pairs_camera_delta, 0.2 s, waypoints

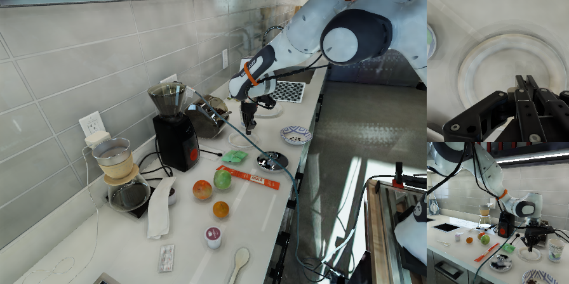R 169 -48 1046, 6 83 56, 21 54 -82, 8. Camera 593, -7 -84 -54

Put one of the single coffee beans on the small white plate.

position x=-13 y=+7 z=+4 rotation rx=-0.7 ry=+3.7 rz=+1.8 grip=-8
